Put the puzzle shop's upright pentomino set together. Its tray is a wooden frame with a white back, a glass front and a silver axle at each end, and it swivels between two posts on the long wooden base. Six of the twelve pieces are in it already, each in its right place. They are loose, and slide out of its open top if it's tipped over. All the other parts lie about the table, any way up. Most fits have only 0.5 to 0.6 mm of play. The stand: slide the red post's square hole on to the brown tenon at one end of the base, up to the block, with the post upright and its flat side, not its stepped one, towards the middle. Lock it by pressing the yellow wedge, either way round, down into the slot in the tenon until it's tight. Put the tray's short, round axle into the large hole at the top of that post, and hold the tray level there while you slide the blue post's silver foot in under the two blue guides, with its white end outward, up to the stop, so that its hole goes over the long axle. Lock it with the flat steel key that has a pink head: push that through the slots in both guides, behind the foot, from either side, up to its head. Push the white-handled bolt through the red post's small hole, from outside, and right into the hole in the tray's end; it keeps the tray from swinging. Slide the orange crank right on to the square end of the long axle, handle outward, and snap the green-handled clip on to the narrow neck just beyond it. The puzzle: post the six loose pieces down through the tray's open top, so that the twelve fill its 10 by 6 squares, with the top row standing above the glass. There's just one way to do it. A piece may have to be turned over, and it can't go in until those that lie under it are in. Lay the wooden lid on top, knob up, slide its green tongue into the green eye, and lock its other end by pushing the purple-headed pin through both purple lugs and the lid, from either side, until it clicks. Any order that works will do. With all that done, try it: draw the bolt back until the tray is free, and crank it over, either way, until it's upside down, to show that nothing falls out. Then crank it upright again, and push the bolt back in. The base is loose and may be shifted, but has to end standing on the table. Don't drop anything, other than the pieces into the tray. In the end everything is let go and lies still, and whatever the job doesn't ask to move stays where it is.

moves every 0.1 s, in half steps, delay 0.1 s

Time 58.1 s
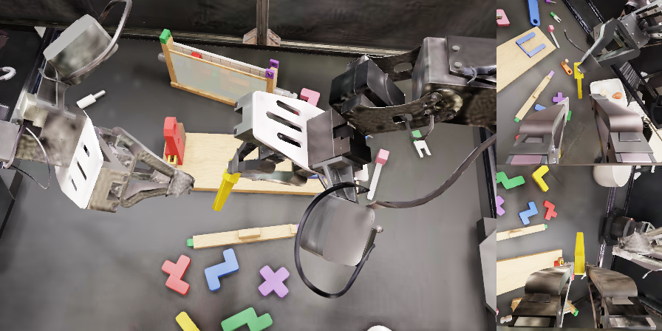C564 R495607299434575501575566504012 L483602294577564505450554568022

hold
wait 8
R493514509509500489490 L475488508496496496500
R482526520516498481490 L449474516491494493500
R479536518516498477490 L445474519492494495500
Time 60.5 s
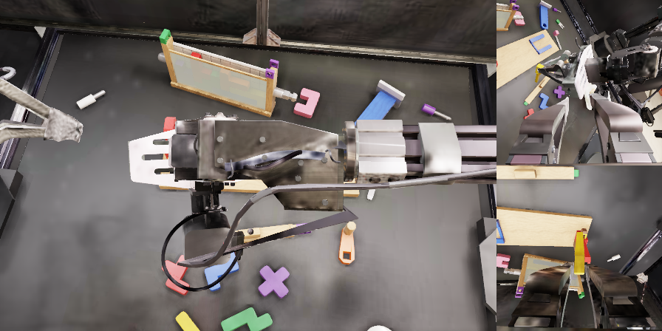C564 R479629315478588543597517516012 L459589302583556502453567557022

R464550543542516478490 L504506502
R465548541542516480490 L504506502
R480530526529512487490
R482522526528512494490
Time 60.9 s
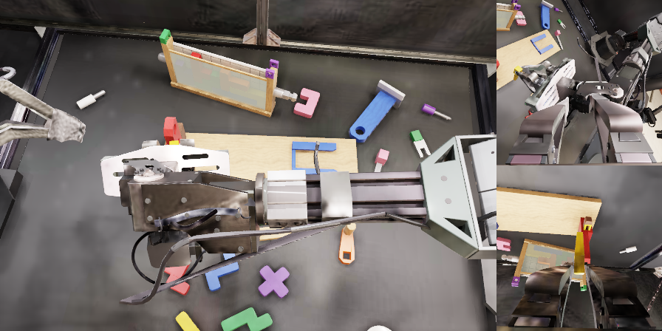C564 R472640323494576564600501509012 L459590302582557503452567557022

R480520526528514496490
R482522524528514496490
R488518519522510496490
R493514513518508498490
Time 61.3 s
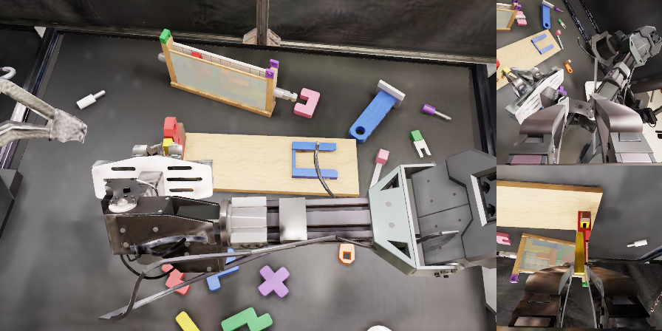C564 R469644326500568573600498502012 L459590302582557503452567557022

R495514508514506499490
R497510508512504497490
R499508506510504497490
R499504506510504499490
